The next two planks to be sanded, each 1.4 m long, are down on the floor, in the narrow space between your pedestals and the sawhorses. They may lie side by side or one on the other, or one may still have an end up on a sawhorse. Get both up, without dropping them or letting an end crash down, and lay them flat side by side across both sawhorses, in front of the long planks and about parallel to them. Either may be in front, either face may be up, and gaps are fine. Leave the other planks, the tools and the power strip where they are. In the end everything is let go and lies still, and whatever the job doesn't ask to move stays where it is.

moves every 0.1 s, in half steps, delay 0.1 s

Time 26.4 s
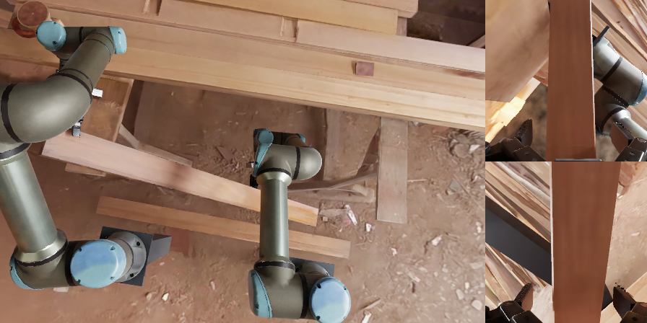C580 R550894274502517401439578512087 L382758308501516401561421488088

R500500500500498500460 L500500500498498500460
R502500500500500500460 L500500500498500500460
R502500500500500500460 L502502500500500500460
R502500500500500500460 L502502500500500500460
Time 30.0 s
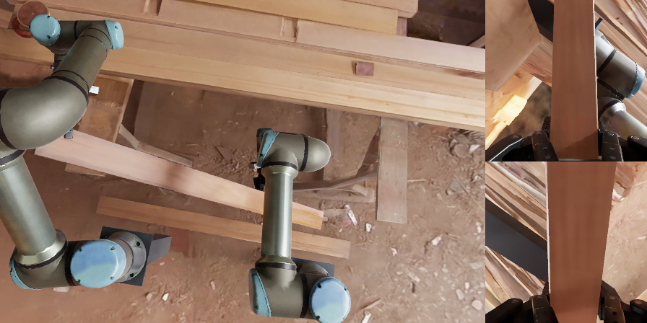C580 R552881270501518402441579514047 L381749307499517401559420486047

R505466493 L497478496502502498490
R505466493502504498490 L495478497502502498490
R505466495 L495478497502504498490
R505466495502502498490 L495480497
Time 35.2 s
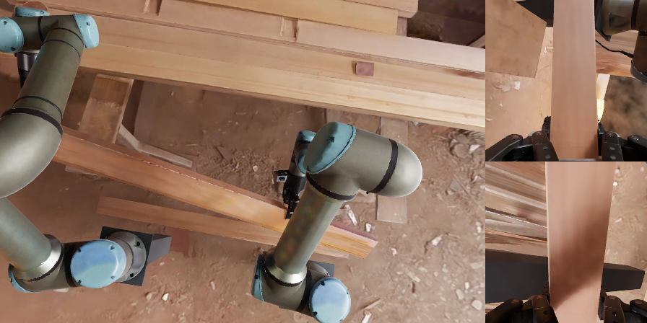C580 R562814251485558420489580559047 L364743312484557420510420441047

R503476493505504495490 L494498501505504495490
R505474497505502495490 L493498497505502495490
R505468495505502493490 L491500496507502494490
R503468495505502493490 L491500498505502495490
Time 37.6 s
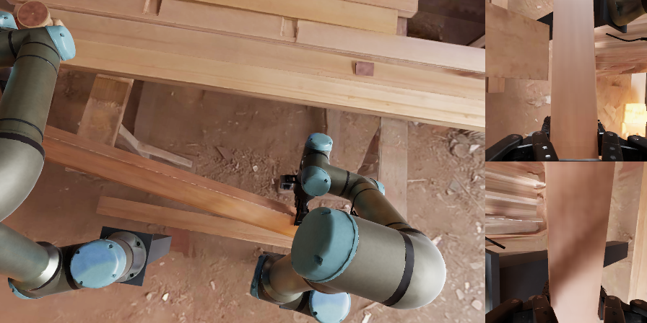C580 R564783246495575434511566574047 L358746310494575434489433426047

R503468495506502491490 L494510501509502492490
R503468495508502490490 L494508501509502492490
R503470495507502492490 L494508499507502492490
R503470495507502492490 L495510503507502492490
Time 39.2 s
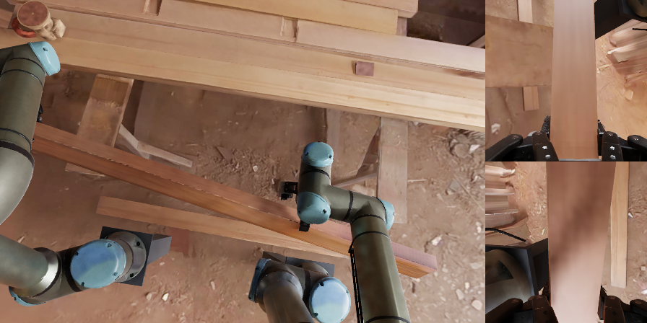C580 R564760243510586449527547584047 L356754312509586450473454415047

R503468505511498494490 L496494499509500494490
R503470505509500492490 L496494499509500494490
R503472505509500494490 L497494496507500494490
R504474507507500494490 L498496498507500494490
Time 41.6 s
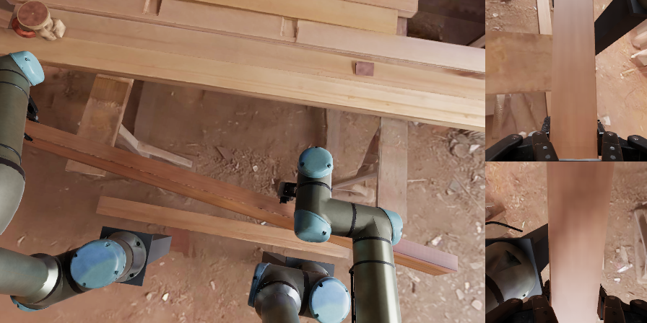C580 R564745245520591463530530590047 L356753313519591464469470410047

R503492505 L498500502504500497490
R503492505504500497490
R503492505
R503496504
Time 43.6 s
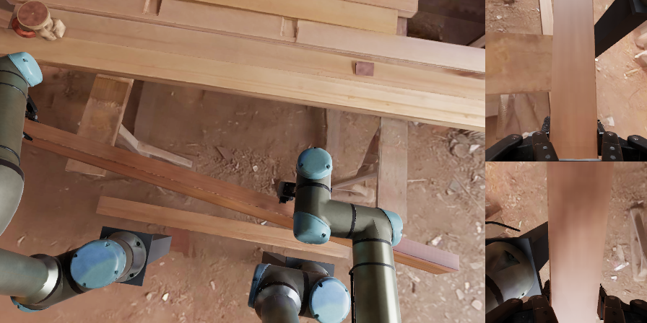C580 R564744248522592467530525592047 L356753314521592468470475408047

R508500529511498496490 L501498514510498498490
R511500532511498496490 L501498514512498498490
R500500500500500500490 L500500500500500500490
R500500500 L500500500500500500490
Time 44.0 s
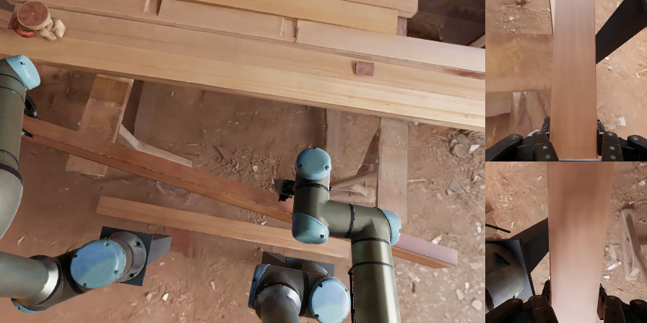C580 R565744252524593472530521593047 L356753317522594474470481406047

R492500471493502504490
R499498488 L503500505
R497496476
R497498476
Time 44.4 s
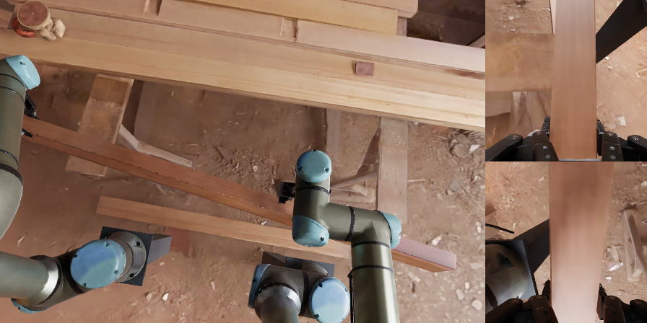C580 R563745246521592468530525592047 L356753316522594473470480407047

R497496476
R497496476
R499496476
R499496476
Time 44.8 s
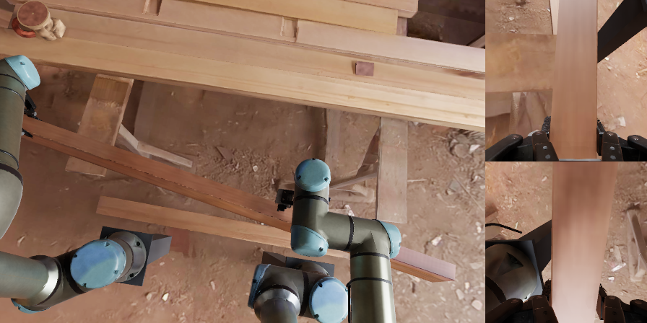C580 R562744241521592468530524592047 L356753316522594473470480407047

R499496474
R499496474 L498502492
R499498476 L498502492
R499498476 L497502486
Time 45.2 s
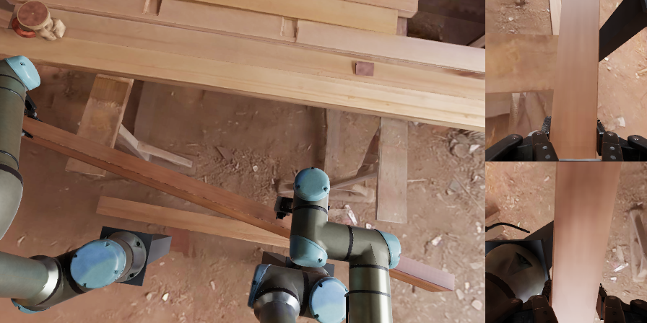C580 R561744236521593469530524592047 L356753315522593472470480407047

R501498485 L498500492
R501494487 L499500494
R504494489
R505498503
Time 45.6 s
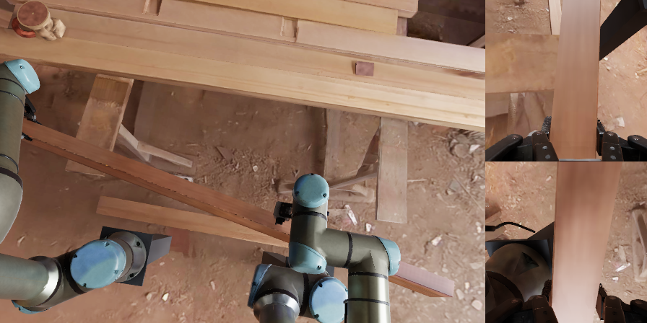C580 R561744234521593468530524592047 L356753313522594473470480407047

R505498503
R504498501
R504498501
R505496505 L500498502
R506492511 L500494502
R508488517 L501490504
R508486521502500498490 L499488504
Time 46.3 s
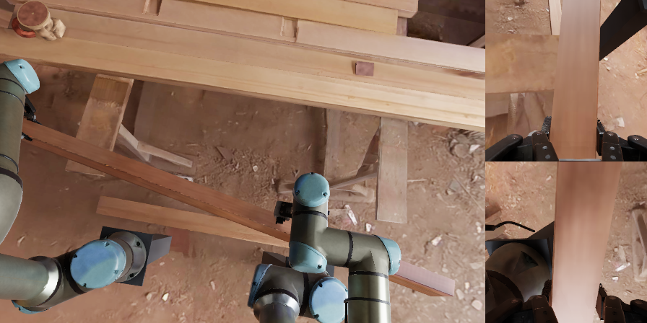C580 R561743235521592468530525592047 L356753313522594473470480407047

R509488525 L499490504
R510490529 L501490504
R511492532504498497490 L501492504498500498490
R511494534 L500494502
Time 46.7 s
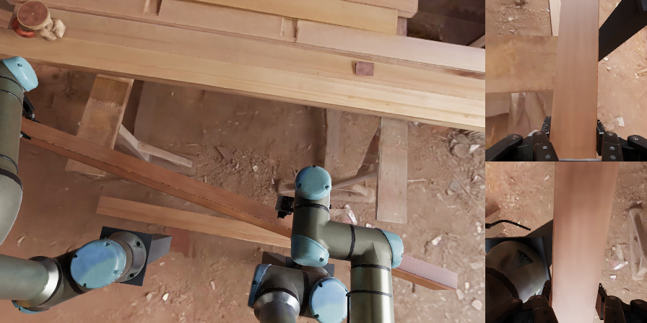C580 R563741239522592469530524592047 L356751314522594473471480407047

R500500500500500500490 L500500500500500500490
R500500500 L500500500500500500490
R492506473
R497504484
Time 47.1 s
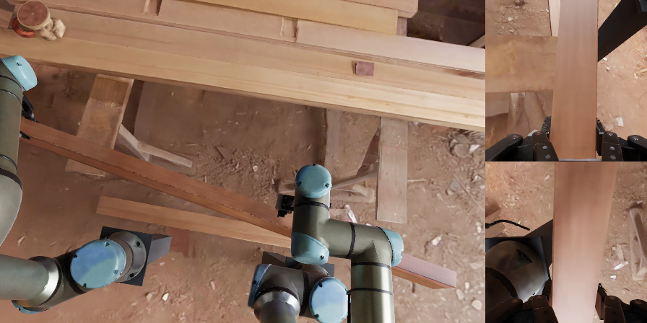C580 R562742238522592468530525592047 L356750314522593472470479407047

R495502477
R495502475
R495502475
R495502475
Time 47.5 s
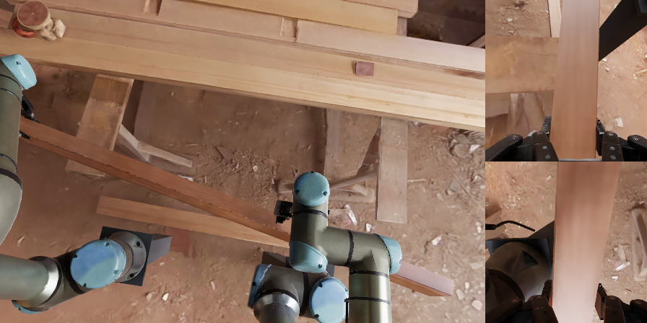C580 R561742234522592468530524592047 L356750314523593472470479407047

R495502477
R495502477
R497502476
R497502474
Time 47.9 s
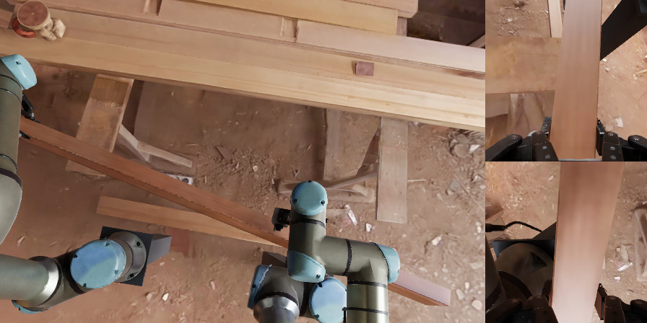C580 R559743229522592468530524592047 L356750314523593472470479407048

R497502474
R497502474
R499502484
R500502490
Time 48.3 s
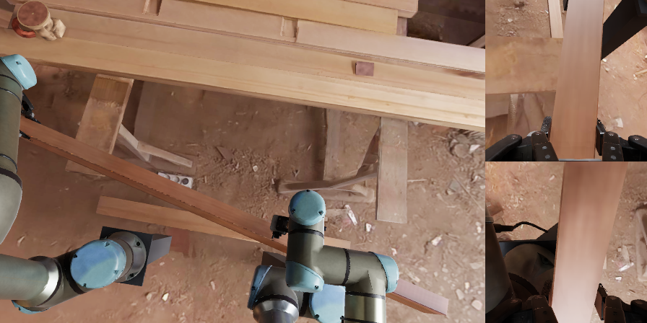C580 R559743226522593470530523592048 L356750314523593472470479407048

R500504490
R502500489
R502502491
R502502491
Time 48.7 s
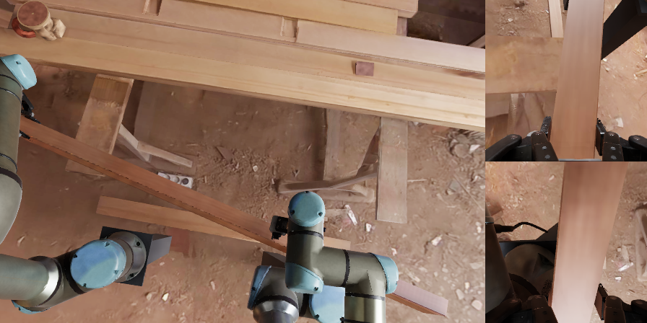C580 R558743226522593470530523593048 L356750314523593472470479407049

R500502492
R501502494
R501502494
R501502494
R501502494
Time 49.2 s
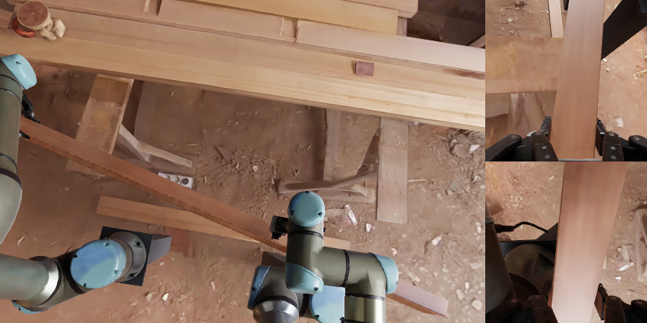C580 R558743225522593470530523592048 L356750314523593472470479407049

R501502494
R501502494 L500510500500506498490
R501502494 L502518500499512496490
R501502494 L502526498499514494490
R501502496 L502524498497512495490
R501502496 L504524497497510495490
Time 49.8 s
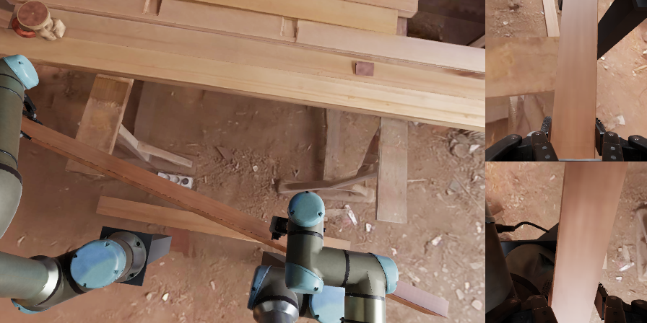C580 R558743225522593469530524592049 L356754314523593470464480409048

R502502498 L504520497497510495490
L504518497499506496490
L504516497
L504516499
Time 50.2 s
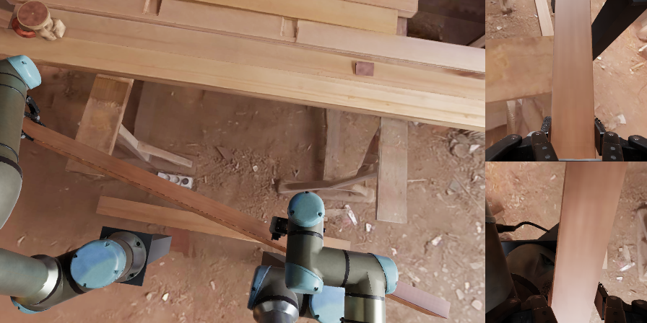C580 R558743225522592469530524592049 L356757314524592468459480411048

L504514499
L502514498498500498490
L502512498
L502510498
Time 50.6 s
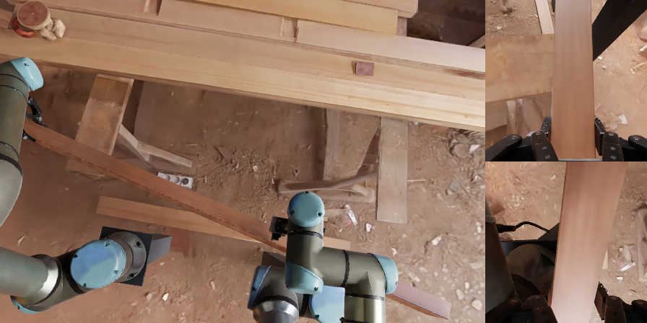C580 R558743225522592469530524592049 L356760314524591468459479411048

L502508498
L502508498500500498490
L502510498
L504508497
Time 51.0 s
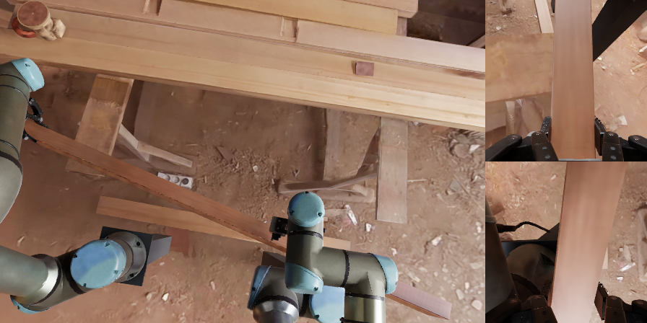C580 R558743225522592469530524592049 L356761314525591467459479411048

L504508499
L502506500
L502506500500500498490
L502506498
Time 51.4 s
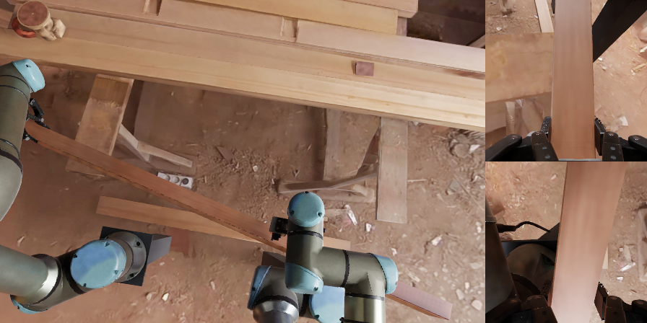C580 R558743225522592469530524592049 L356762314525591467459479411048

L502506498
L502506500
L502506500
L502506498498500498490
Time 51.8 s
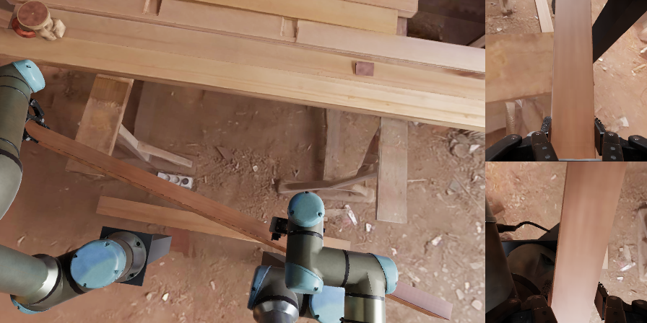C580 R558743225522592469530524592049 L356763314526591468459480411048

L502506498
L502506498
L502506498
L502504498
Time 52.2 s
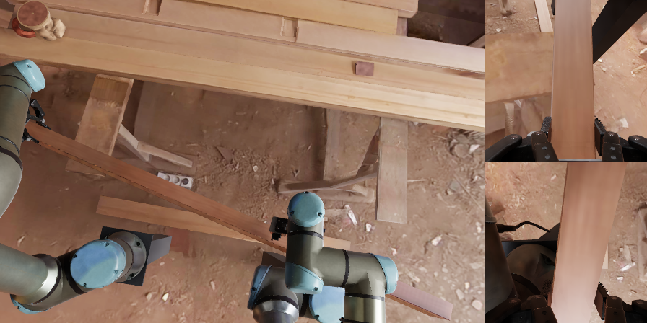C580 R558743225522592469530524592049 L356763314526591467459479411048

hold
hold
hold
L502500500500500498540
L502500500500500498540
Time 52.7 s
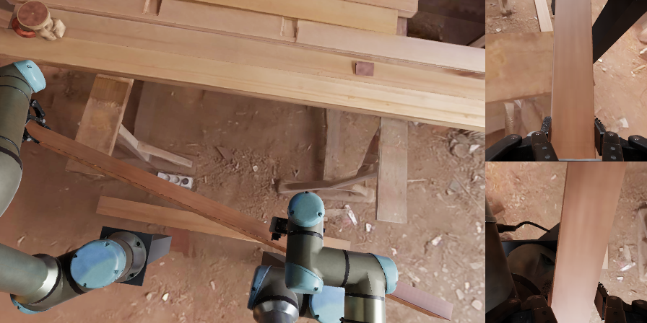C580 R558743225522592469530524592049 L356764314526591467459479411048

L502500500500500498540
L500502500500500500531
L500502500500500500518
hold
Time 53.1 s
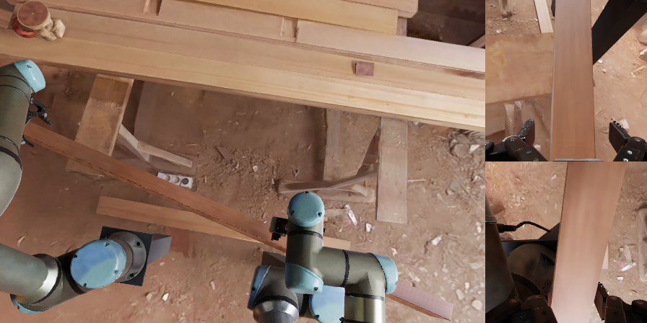C580 R558743224522592468530524592049 L357764314527590467459479411086

hold
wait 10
L511500494
L522500489500502502500
L530498486503502504500
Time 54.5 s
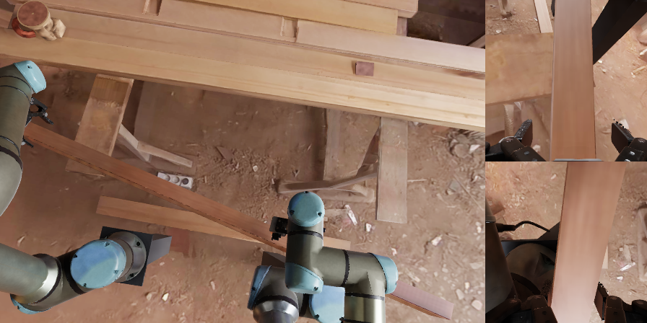C580 R559743225522592469530524592049 L359764313527590466459479411088

L528496488
L519496492
L521496492500500502500
L523496491
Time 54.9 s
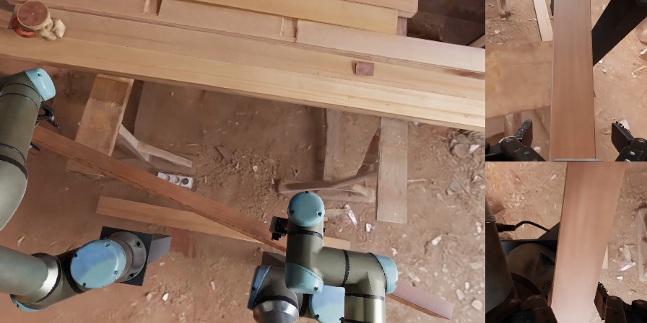C580 R559743225522592469530524592049 L362764311525591467459479411088

L530496488501500504500
L530498488
L530498488503502504500
L528498488
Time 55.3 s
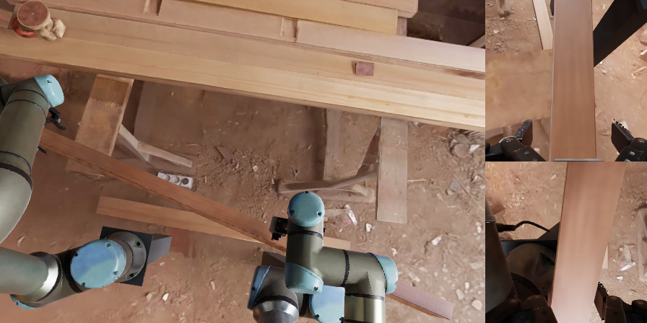C580 R559743225522592469530524592049 L368764308524592467459479411088

L521496492
L522496489500500502500
L524496489
L530498488503500504500
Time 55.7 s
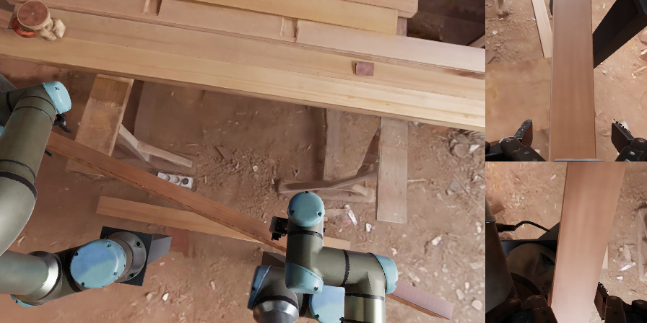C580 R559743225522592469530524592049 L373764306522592468459479411088

L528498488
L530496488
L530496488
L530496488500500502500
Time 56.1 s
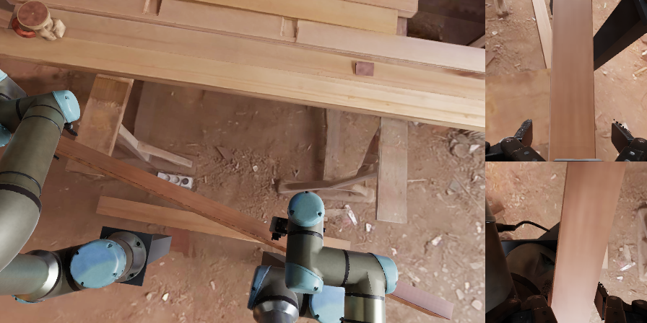C580 R559743225522592469530524592049 L378764303521593469459479411088

L521498492
L521498492503502504500
L523498491
L528496488
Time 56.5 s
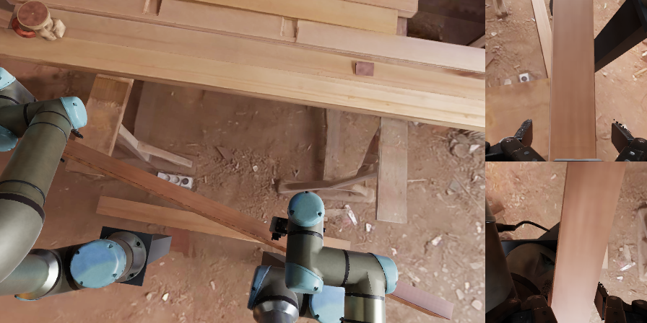C580 R559743225522592469530524592049 L382764301520593469458479411088

L528496488500500502500
L530496488
L530496488503500504500
L530496488
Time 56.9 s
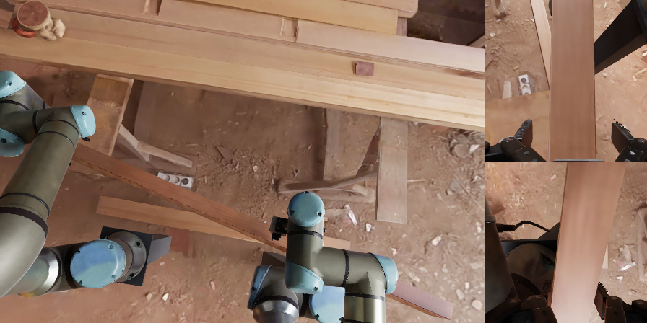C580 R559743225522592469530524592049 L388763299519593469459479411088

L521496492
L519496492500500502500
L523496491501502504500
L530496488
